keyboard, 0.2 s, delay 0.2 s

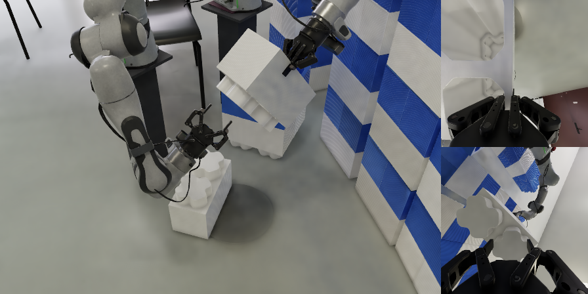R -29 829 1093, 67 -60 43, -74 -59 33, 82. L 167 678 1094, -64 66 -40, 56 4 -83, 11. Camera 1353, -2 67 75, 100 4 0

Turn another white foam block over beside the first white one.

R> d16 r14 w10 x1 L> x11
